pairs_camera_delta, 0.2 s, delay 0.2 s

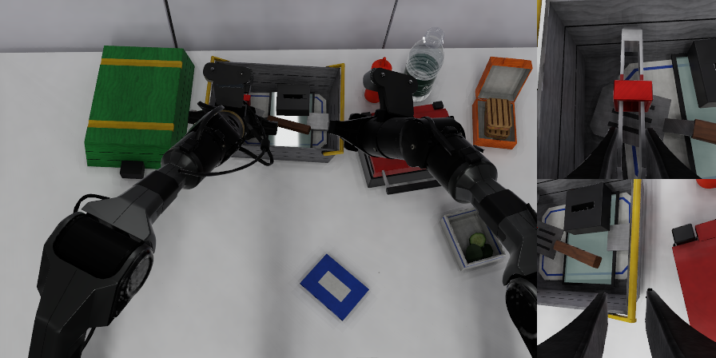R 136 -74 922, -32 -14 94, 93 16 34, 25. L -51 -110 1007, 9 -24 97, 99 14 -6, 16. Camera 924, 0 -43 -90

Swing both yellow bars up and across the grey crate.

R: position x=+0 y=+0 z=+0 grip=-1 | L: position x=+1 y=+3 z=+4 rotation rx=-0.1 ry=+0.6 rz=-0.2 grip=-16
